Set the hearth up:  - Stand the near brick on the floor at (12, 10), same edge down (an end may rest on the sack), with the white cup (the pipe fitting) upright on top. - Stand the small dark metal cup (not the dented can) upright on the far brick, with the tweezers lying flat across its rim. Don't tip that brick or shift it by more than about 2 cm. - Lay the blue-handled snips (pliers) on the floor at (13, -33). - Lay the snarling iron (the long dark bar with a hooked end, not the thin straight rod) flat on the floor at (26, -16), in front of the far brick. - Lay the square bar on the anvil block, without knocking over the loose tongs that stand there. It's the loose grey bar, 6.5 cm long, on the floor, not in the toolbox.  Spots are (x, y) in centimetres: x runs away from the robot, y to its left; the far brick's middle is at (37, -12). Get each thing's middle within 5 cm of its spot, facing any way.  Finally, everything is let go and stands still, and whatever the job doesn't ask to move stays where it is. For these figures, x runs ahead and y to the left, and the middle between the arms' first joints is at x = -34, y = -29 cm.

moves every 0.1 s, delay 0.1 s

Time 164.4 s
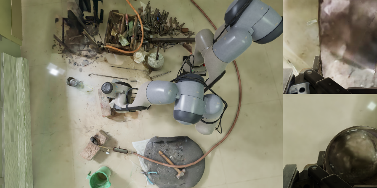C584 R572774282521597512543502410082e615622329 L456770275500600500408500462083e554642254

R500497496 L482439503502500507490
R500497496 L482441503502500507490
R500497496 L482444503502499507490
R500497497 L482447503502499506490
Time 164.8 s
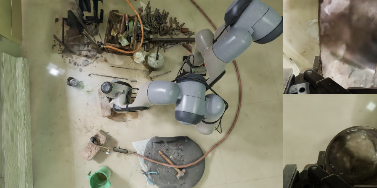C584 R572774282522597512543502410082e615622329 L456768275500600500408500462083e555641253

R499497497 L483449503502500506490
R499498498 L483450504502500506490
R499499498 L482450504502500507490
L481450504502500507490
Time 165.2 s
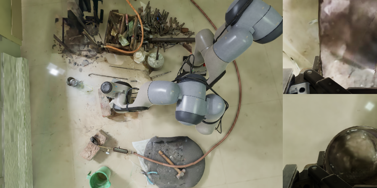C584 R572773282522597511543501410082e616622329 L456767275500600500408500461083e556640253

L481450504502500507490
L481450503502500507490
L481450503502500507490
L481450503502500507490
L481450503502500507490
L481450503502500507490
L481450504502500507490
R500500500 L500500500500500500490
hold
L497502501
